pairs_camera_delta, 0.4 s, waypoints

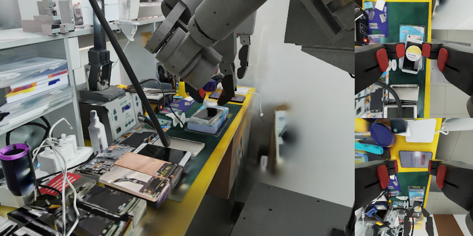R 222 -199 1288, -7 96 26, 91 17 -38, 106. L 120 -64 1016, 16 71 68, 91 16 -37, 27. Camera 438, 0 -92 -39

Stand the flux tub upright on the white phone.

R: position x=+2 y=+2 z=-2 rotation rx=+0.5 ry=-0.2 rz=-0.2 grip=-1 | L: position x=-2 y=+16 z=+3 rotation rx=-0.1 ry=+0.4 rz=-0.2 grip=-9
